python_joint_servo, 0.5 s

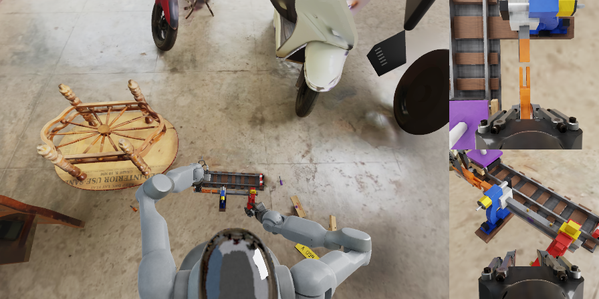R joints -24 39 -57 103 68 -23 27, 398 -105 152, 46 33 -82, 58 -82 0, 35. L joints -16 -72 107 -54 -46 19 38, 514 189 94, -1 0 -100, -100 5 1, 16. Camera 46 17 1541, 47 1 -88, 0 -100 -1
right.servo_j([-0.416, 0.676, -0.997, 1.803, 1.194, -0.395, 0.474])
right.gripper.move(0.035)
left.servo_j([-0.271, -1.250, 1.872, -0.934, -0.795, 0.328, 0.658])
left.gripper.move(0.016)

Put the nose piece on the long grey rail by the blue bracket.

right.gripper.move(0.036)
left.servo_j([-0.272, -1.255, 1.869, -0.950, -0.791, 0.339, 0.641])
left.gripper.move(0.000)
